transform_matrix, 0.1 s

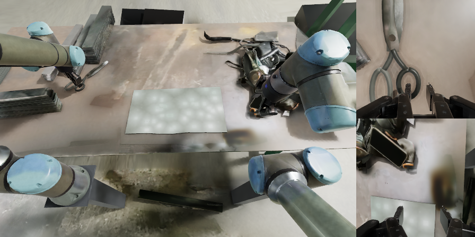R 226 -294 231, 26 -1 -97, -97 1 -26, 60. L 517 535 48, 0 0 -100, -59 -81 0, 26. Camera -139 6 745, 52 -1 -86, -3 -100 0
right matrix: -0.008 -0.966 0.260 0.226 -1.000 0.006 -0.006 -0.294 0.005 -0.260 -0.966 0.231; gripper: 0.060
left matrix: 0.808 -0.589 -0.001 0.517 -0.589 -0.808 0.001 0.535 -0.001 0.000 -1.000 0.048; gripper: 0.026

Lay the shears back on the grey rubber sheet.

right matrix: -0.007 -0.966 0.259 0.226 -1.000 0.006 -0.006 -0.295 0.005 -0.259 -0.966 0.231
left matrix: 0.809 -0.588 -0.001 0.519 -0.588 -0.809 0.001 0.533 -0.001 -0.001 -1.000 0.046
